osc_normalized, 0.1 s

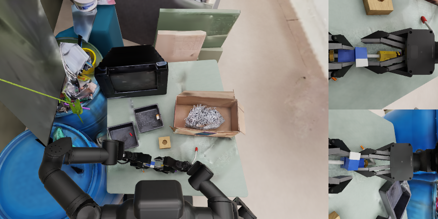R 259 22 32, 13 83 -54, 99 -16 -1, 40. L 260 69 21, -9 -56 -82, -99 16 0, 24. Camera 76 -7 1314, 38 -1 -92, 2 -100 2

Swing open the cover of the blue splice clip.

[0.054, -0.014, 0.028, -0.002, 0.002, 0.003, 0.26, 0.003, 0.003, -0.002, 0.000, 0.000, 0.000, 1.00]
